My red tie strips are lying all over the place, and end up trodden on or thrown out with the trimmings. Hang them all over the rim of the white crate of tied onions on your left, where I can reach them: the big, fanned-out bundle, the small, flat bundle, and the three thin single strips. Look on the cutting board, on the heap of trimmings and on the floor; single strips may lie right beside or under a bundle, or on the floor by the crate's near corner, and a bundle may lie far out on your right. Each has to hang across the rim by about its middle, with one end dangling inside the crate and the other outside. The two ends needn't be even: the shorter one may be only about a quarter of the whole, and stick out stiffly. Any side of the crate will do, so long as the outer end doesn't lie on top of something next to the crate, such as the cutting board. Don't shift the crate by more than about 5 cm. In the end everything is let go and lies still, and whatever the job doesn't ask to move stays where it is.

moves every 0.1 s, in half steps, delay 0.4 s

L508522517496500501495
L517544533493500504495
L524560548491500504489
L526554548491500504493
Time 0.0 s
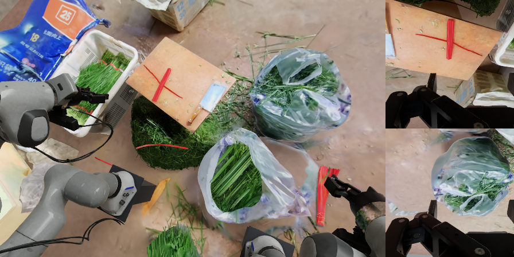C572 R585667252519588544407501537087e513624119 L379667336517588544407500537088e336621193

L521546541491500504495
L521548541491500504493
L523552542490500502493
L525550542490500502494
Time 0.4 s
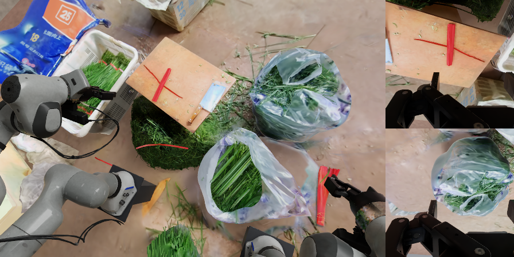C572 R585667252519588544407501537087e513624119 L383676342515591539407500537078e339613202

L523550542491500504493
L523552542491500504492
L521552541493500504493
L523552540492502502492
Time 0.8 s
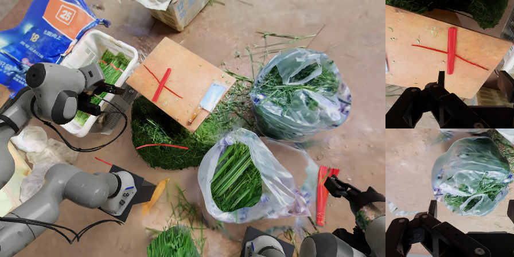C572 R585667252519588544407501537087e513624119 L386686349512594533407499537068e343604215

L523552540490500502492
L521552543490500502494
L522552544491500504500
L523554540491502504500
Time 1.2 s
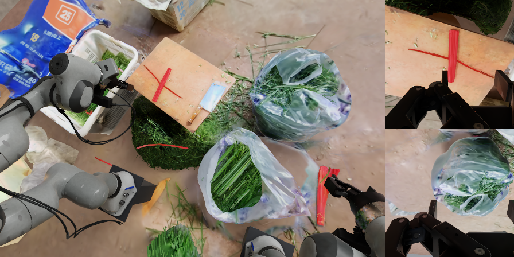C572 R585667252519588544407501537087e513624119 L391698358509596526407499537060e350597235

L522554538491502504500
L521554541490500502500
L519554541490500502500
L521552541490500502500
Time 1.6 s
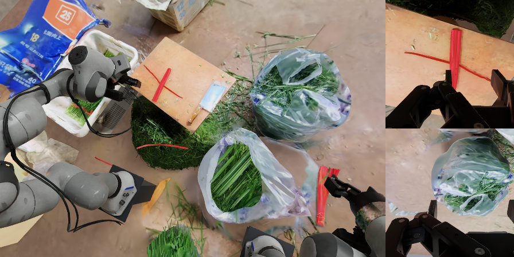C572 R585667252519588544407501537087e513624119 L394708365507598520407500537052e357595249

L522556538491500504500
L522556534491500504500
L517552531491500504500
L513532522494500501500
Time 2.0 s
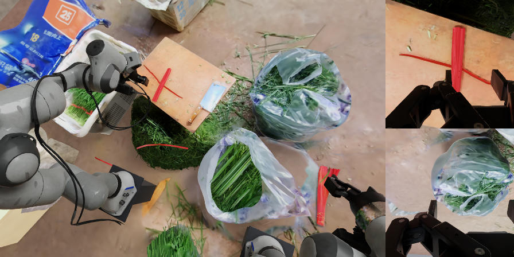C572 R585667252519588544407501537087e513624119 L399721373505599512407500537052e365598267

L510524516496502501500
L506524509496502501500
L506532511494500501500
L509528512
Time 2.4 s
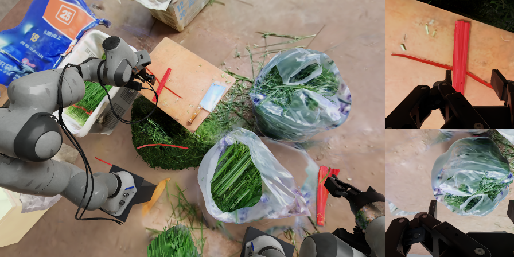C572 R585667252519588544407501537087e513624119 L402732380502600506407499537052e372603280

L506518509496500501500
L503512505
L504512507
L506514507498500500500
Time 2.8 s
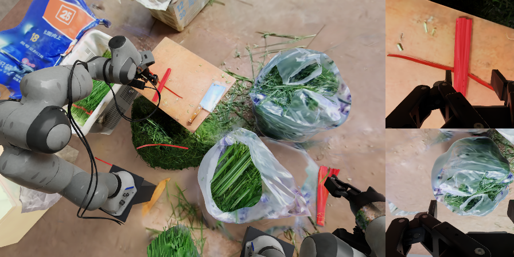C572 R585667252519588544407501537087e513624119 L403737382501600503407500538052e375606285

L506516507
L506514507
L503506503
hold
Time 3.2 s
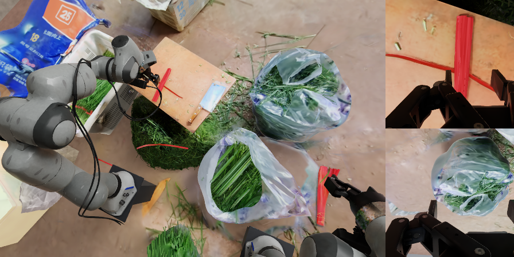C572 R585667252519588544407501537087e513624119 L404740383500600501407500538052e376607288

hold
hold
L503518503498500500500
L504536507
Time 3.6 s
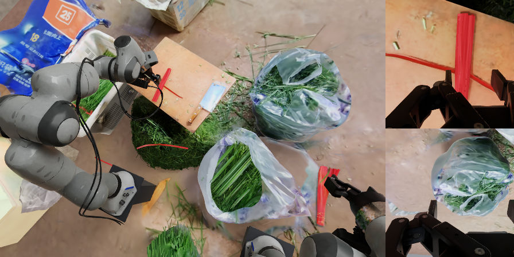C572 R585667252519588544407501537087e513624119 L404742384500600500407500538052e377609290

L506558511500502500500
L506560511
L503538505
L501528504
L503526503
L502536502
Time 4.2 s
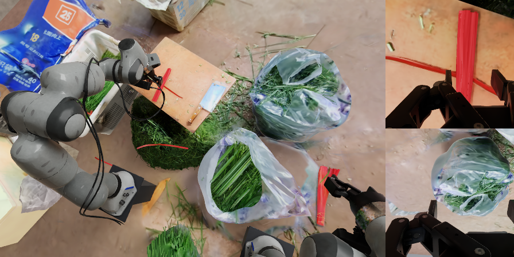C572 R585667252519588544407501537087e513624119 L405750385500600500408500538052e379612295

L501526504
L501516504
L500512502
L502518502
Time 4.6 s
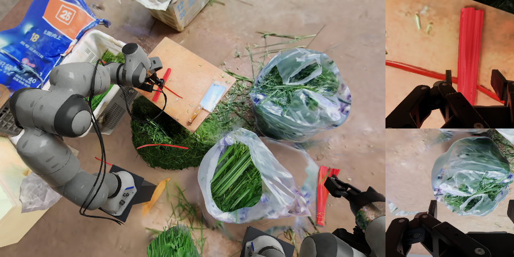C572 R585667252519588544407501537087e513624119 L405757385500600500408500538052e381616298

L502518502
L500512502
L500510502
L500512502
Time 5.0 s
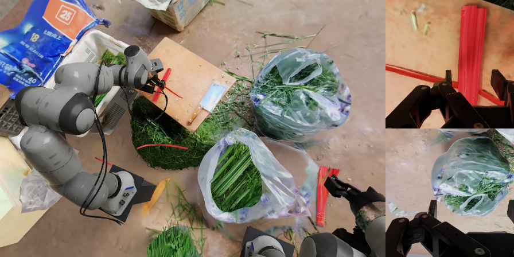C572 R585667252519588544407501537087e513624119 L405760386500600500408500538052e381618300

L502510502
L500506502
hold
hold
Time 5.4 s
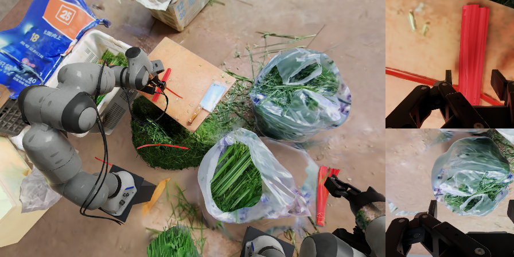C572 R585667252519588544407501537087e513624119 L405763386500600500408500538052e382619301

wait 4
L500502500498502500460
L500500500498502500460
L500500500500500500460
L500500500500500500461
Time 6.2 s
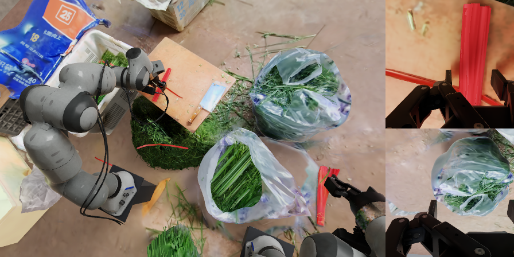C572 R585667252519588544407501537087e513624119 L405764386500600500408500538052e382620302

L500500498500500500471
L500500498500500500473
L500500498500500500474
L500500498500500500474
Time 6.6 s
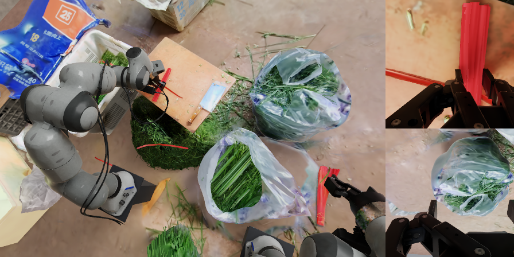C572 R585667252519588544407501537087e513624119 L405764386500600500408500539029e382620302

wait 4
L500472500
L500444500
L498408498500494500490
L494396499498488500490
L492410500498476502490
L488428501498466502490
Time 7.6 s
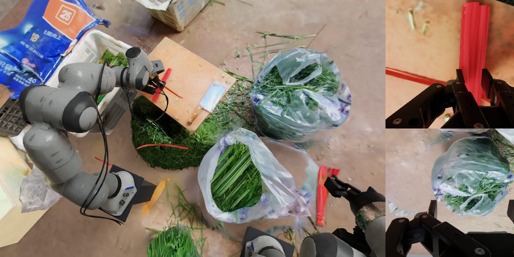C572 R585667252519588544407501537087e513624119 L405763386500600500408500539026e382619302

L478442503500464502490
L470440504500464500490
L478462503500480500490
L496488499
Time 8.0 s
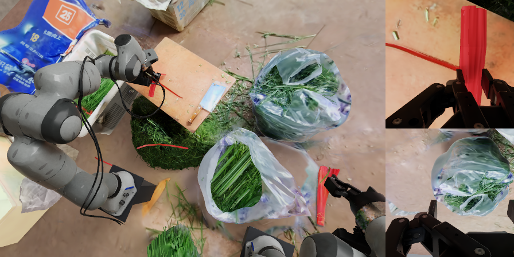C572 R585667252519588544407501537087e513624119 L404742386501600500403501526026e377610291

L506510499
L503506503
L498498502
hold
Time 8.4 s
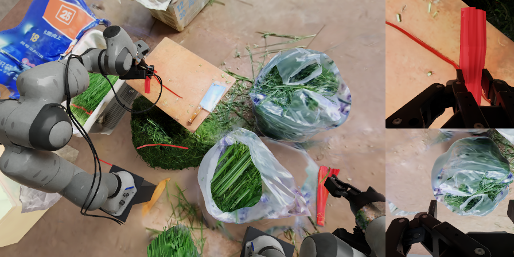C572 R585667252519588544407501537087e513624119 L400731387501600500400501507026e375606286

hold
hold
hold
L478488503500484500490
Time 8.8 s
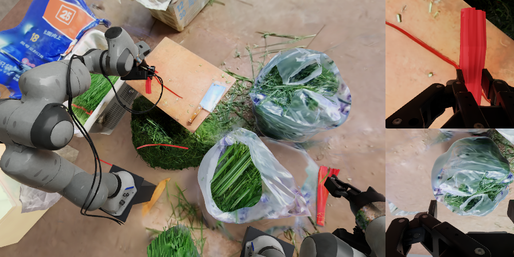C572 R585667252519588544407501537087e513624119 L400733387500600500400500507026e375606287

L457474507500470500490
L437470509498466500490
L434478508498464500490
L435492510500462500490
L435496510502462500490
L435498510500464500490
L433500510500464500490
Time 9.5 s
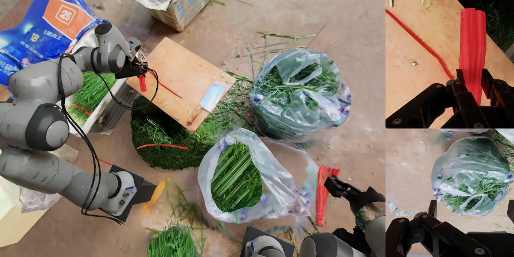C572 R585667252519588544407501537087e513624119 L392728388500600500401500490026e373605285

L433502512500462498490
L433502512500462500490
L433502512500464500490
L435502512500464500490
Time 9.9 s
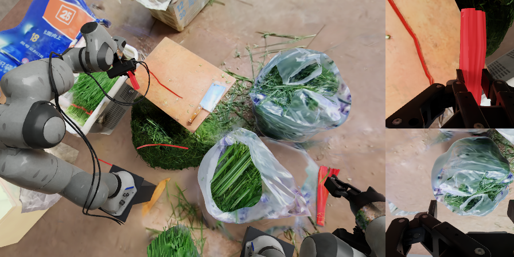C572 R585667252519588544407501537087e513624119 L378727390500600500407500462026e370605285

L433502514500462500490
L432504515500462500490
L435506514500472500490
L433510512500480498490
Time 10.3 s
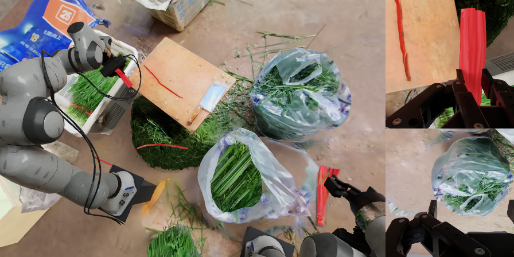C572 R585667252519588544407501537087e513624119 L362727392500600500424500435026e367605287

L451510510500486498490
L451514510
L447518511
L433522512
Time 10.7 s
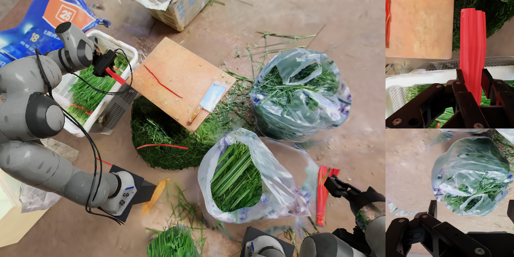C572 R585667252519588544407501537087e513624119 L347727395500600500442500419026e365607290

L444536514
L460552513
L464558512
L477562509
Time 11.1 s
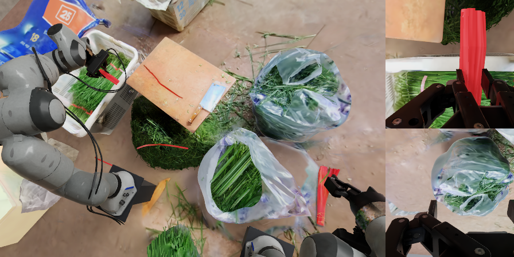C572 R585667252519588544407501537087e513624119 L338730396500600499445499416026e363609293

L497562505
L509570502
L508572498
L509568494
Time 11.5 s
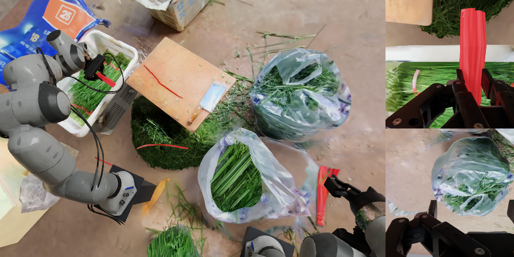C572 R585667252519588544407501537087e513624119 L326740398500600499445499416026e362615301

L513560493
L509540496
L506530499
L507528496
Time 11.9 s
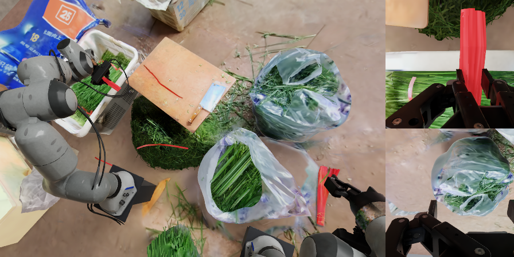C572 R585667252519588544407501537087e513624119 L327754397500600499445499416026e362620307

L507534496
L507532496
L504520499
L503516497
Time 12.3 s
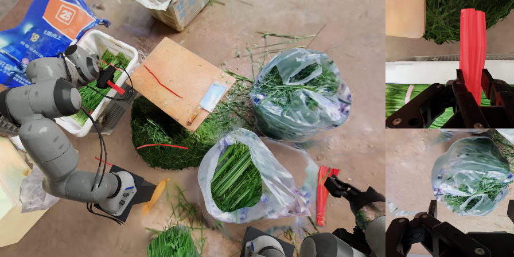C572 R585667252519588544407501537087e513624119 L330762396500600499445499416026e362623310

L503516497
L504518499
L504516499
L502516500
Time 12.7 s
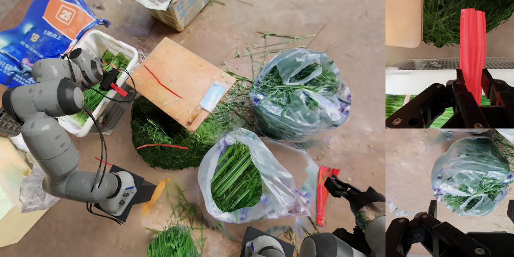C572 R585667252519588544407501537087e513624119 L331767395500600499445499416026e363626312

L500510500
L500504502
hold
hold
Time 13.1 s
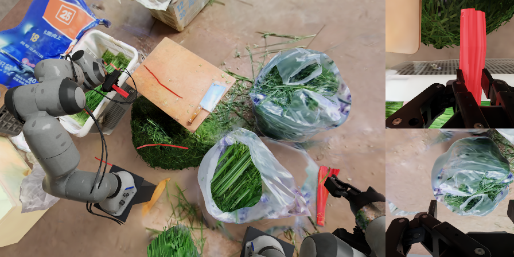C572 R585667252519588544407501537087e513624119 L332770395500600499445499416026e363627313

hold
hold
L500502500500500500520
L500500500500500500520
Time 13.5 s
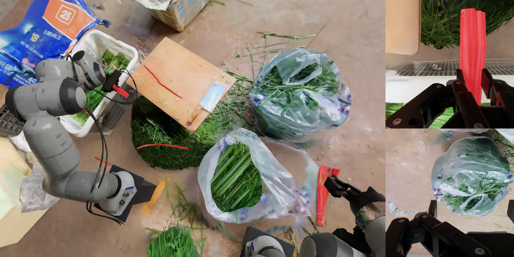C572 R585667252519588544407501537087e513624119 L332770395500600499445500416026e363627313

L500498500500500500520
L500496500500500500512
L500474500
L500452498
L513416485
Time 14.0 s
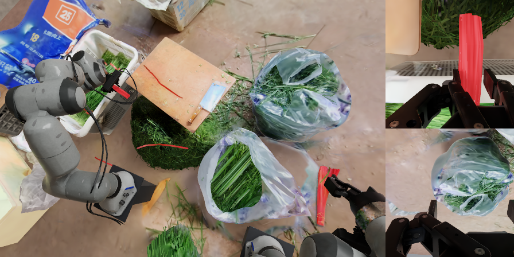C572 R585667252519588544407501537087e513624119 L332770395500600499445500416034e363627313

L529396473
L526432478
L506480489
L489516498
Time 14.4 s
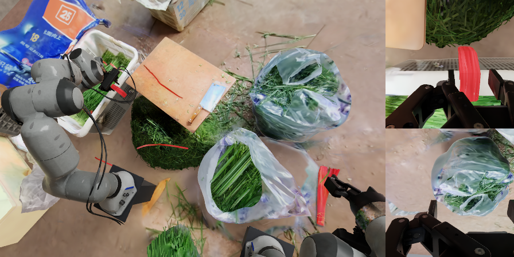C572 R585667252519588544407501537087e513624119 L332764395501600500445500416046e363624310

L497508505
L505494503
L502496498
hold
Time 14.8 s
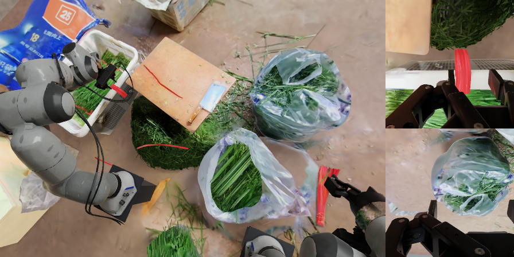C572 R585667252519588544407501537087e513624119 L335753392501600499445500416046e364616302

hold
hold
hold
L528490504500506500496
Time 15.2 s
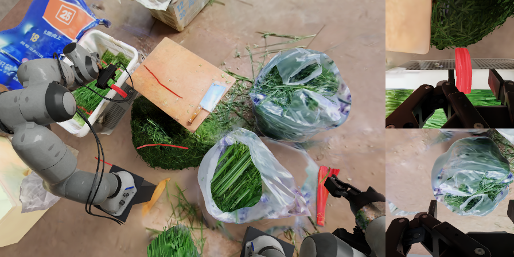C572 R585667252519588544407501537087e513624119 L336753392501600499445500416046e364616303

L555482507500510500500
L573476509500512500490
L567480508500510500493
L561482508500510500495
L565484509500510500493
L569484508500510500493
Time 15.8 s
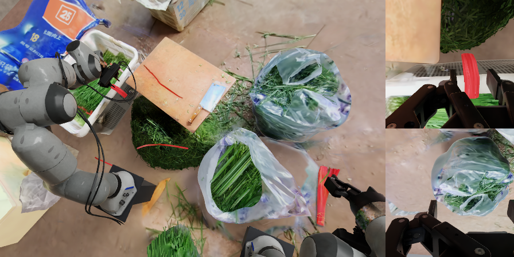C572 R585667252519588544407501537087e513624119 L343751393500600500441500419041e366615301

L567486508500512500495
L565486509498512500495
L566486511498510500495
L566486511500510500500
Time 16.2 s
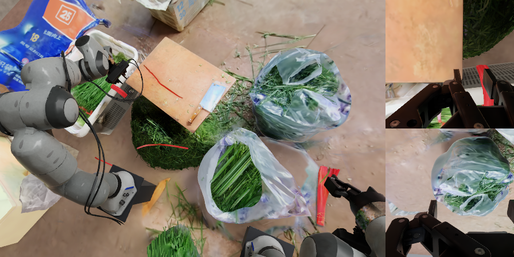C572 R585667252519588544407501537087e513624119 L357747395501600500435500424030e370614299

L568490510500510502500
L568494510500510502500
L562494511498510500500
L537498509498506500500
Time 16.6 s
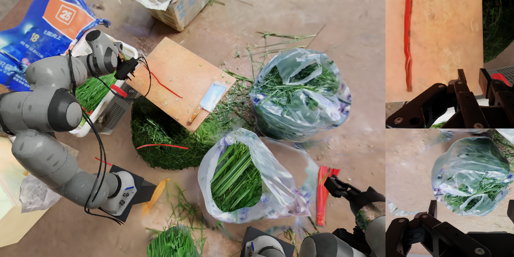C572 R585667252519588544407501537087e513624119 L370744397501600500429500429023e373613298

L526504507500504500500
L528506506500506500500
L534508507500506500500
L526508507
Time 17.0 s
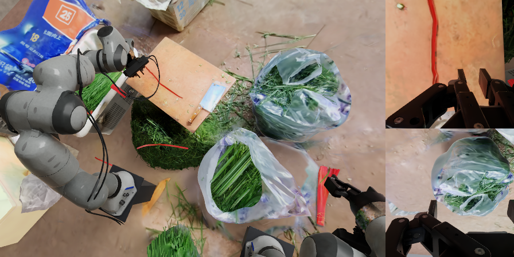C572 R585667252519588544407501537087e513624119 L385742398500600500424500435023e377614297

L517504505500502500500
L515504503
L515504505500504500500
L515506505
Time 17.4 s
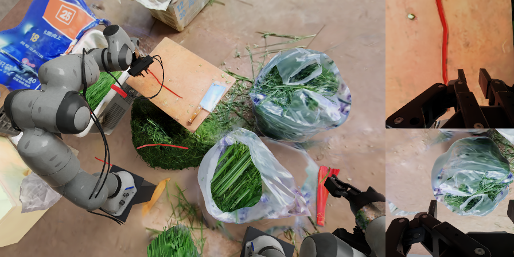C572 R585667252519588544407501537087e513624119 L390743399500600500422500438023e379615298

L515504505
L511504506500502500500
L507502503
L502502502
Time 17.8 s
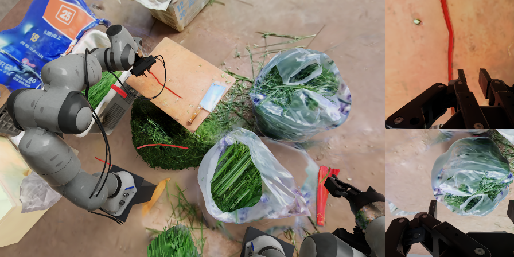C572 R585667252519588544407501537087e513624119 L393743400500600500421500439023e380616299

hold
hold
L507516503
L515532503
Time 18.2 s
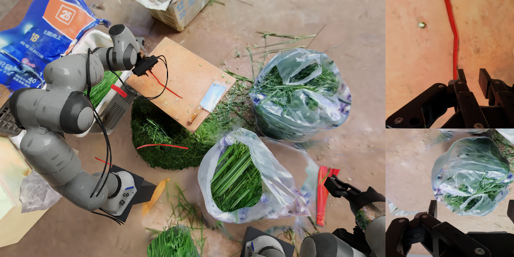C572 R585667252519588544407501537087e513624119 L396744400500600500420500440023e381617299

L522552506
L524556507
L515534505
L509528504
L505528503
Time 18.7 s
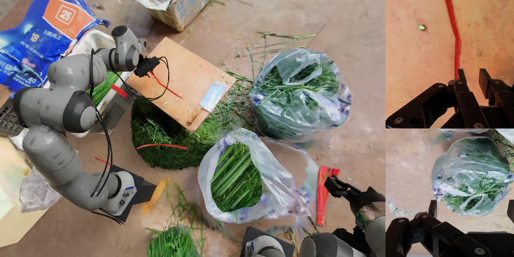C572 R585667252519588544407501537087e513624119 L397746400500600500420500441023e381618300

L505536503
L505532503
L502518502
L500514502
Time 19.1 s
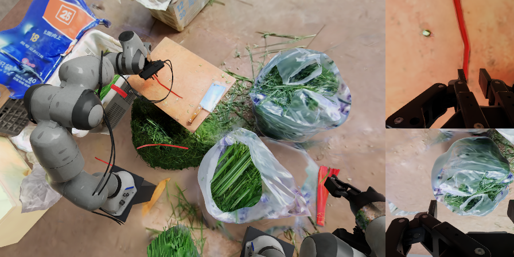C572 R585667252519588544407501537087e513624119 L400755401500600500420500441023e384622304

L500512502
L503512503
L503510503
L502510502
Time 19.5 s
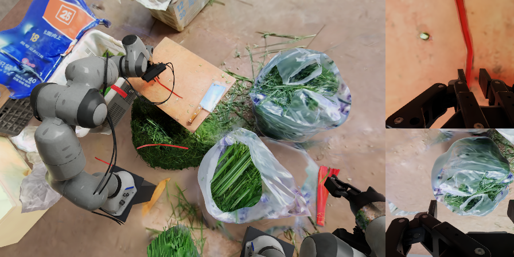C572 R585667252519588544407501537087e513624119 L400761401500600500420500440023e385626307

L500510502
L500508502
L500508502
L502508502
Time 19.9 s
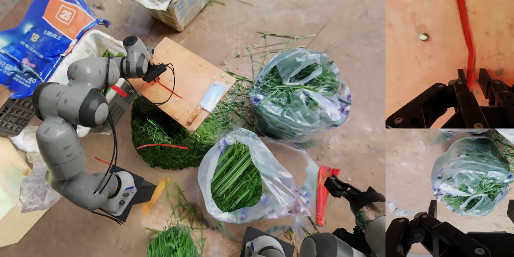C572 R585667252519588544407501537087e513624119 L400763401500600500420500440023e385627307

L502506502
L502504502
L502504502
L502504502
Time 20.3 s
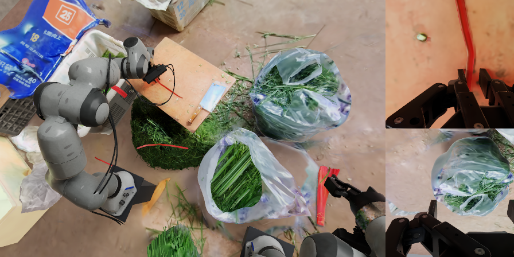C572 R585667252519588544407501537087e513624119 L400765401500600500420500440023e385627308

L500504502
L500504502
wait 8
L500504500500502500478
L500504500500502500478
L500504500500500500481
L500504500500500500491
L498498498
